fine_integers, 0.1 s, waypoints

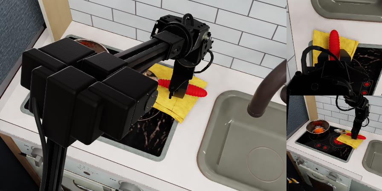R 364 -50 41, 1 2 -100, -100 -8 -1, 19. Camera -4 -129 610, 48 20 -85, 38 -92 0
36381,-5028,4077,-22981,21106,33,1898

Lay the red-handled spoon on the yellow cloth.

36697,-4968,3471,-23326,21061,-225,0
